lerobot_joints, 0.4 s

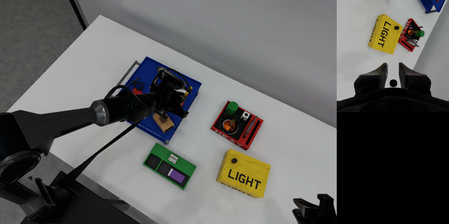R joints -15 80 -58 26 53 37, 323 -273 276, 45 30 -84, 72 44 54, 21. L joints -22 106 -66 -5 5 0, 464 126 215, 71 -28 -65, 29 95 -9, 7. Camera 167 1 835, 34 20 -92, 52 -86 0
{"right_j1.pos": -14.6, "right_j2.pos": 79.9, "right_j3.pos": -58.2, "right_j4.pos": 26.4, "right_j5.pos": 53.1, "right_j6.pos": 36.7, "right_grip.pos": 22, "left_j1.pos": -21.7, "left_j2.pos": 106.5, "left_j3.pos": -65.7, "left_j4.pos": -5.0, "left_j5.pos": 5.1, "left_j6.pos": -0.3, "left_grip.pos": 7}

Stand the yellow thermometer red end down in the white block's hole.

{"right_j1.pos": -13.3, "right_j2.pos": 83.8, "right_j3.pos": -59.7, "right_j4.pos": 32.6, "right_j5.pos": 54.0, "right_j6.pos": 44.9, "right_grip.pos": 22, "left_j1.pos": -26.1, "left_j2.pos": 105.8, "left_j3.pos": -60.3, "left_j4.pos": 10.5, "left_j5.pos": -13.8, "left_j6.pos": -18.5, "left_grip.pos": 0}
